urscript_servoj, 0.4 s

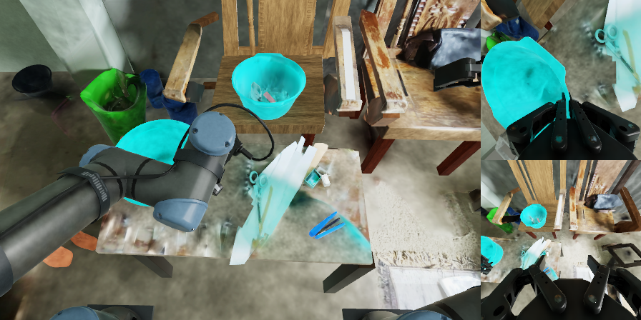R joints -72 -54 -111 -76 82 15, 379 -360 443, 50 2 -87, 1 -100 -1, 87. L joints -108 -84 -132 -49 107 17, 353 129 130, 17 25 -95, -56 -77 -30, 5. Camera 2 -11 847, 50 3 -86, 2 -100 -3
servoj([-1.2538, -0.9417, -1.9406, -1.3189, 1.4324, 0.2616]) # right
rq_move(1) # right
servoj([-1.8930, -1.4583, -2.3066, -0.8561, 1.8674, 0.3051]) # left
rq_move(239) # left

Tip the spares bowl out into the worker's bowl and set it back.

servoj([-1.8930, -1.4668, -2.3120, -0.8426, 1.8674, 0.3051]) # left
rq_move(255) # left
